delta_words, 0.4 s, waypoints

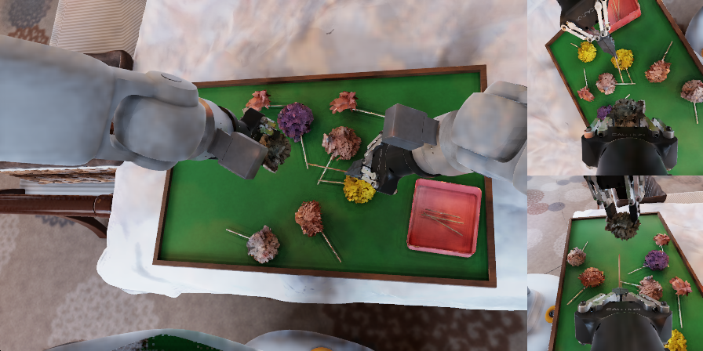R -73 739 239, -63 77 14, 22 1 98, 1. L -189 693 279, 16 96 23, -54 28 -79, 36. Camera 914, -27 91 31, 96 28 0

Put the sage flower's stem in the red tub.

R right 2 away 1 tipaway 0 close 1 L left 72 down 8 away 111 ccw 21 tipright 5 close 36
